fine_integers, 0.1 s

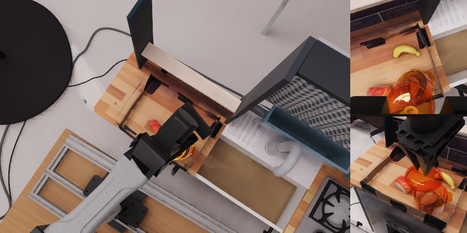R 225 -55 128, 34 -14 -93, -35 -94 2, 20. Camera 196 -83 953, 13 7 -99, 53 -85 1
22529,-5542,12777,29599,-5244,5661,1963

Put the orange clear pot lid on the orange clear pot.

22628,-6315,10987,30027,-4264,5606,664
